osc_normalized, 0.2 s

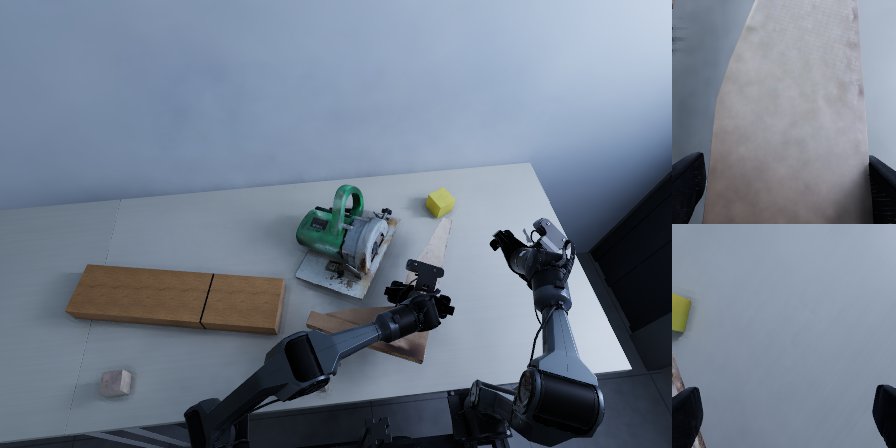R 300 -423 197, 51 -20 -84, -75 -58 -32, 98. L 266 -197 104, 51 -19 -84, -40 -92 -3, 91. Camera -125 32 1053, 55 -4 -83, -9 -100 -2

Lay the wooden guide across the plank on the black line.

[0.000, 0.000, 0.000, 0.000, 0.000, 0.000, -1.00, 0.000, 0.000, 0.000, 0.001, 0.001, -0.003, 0.00]
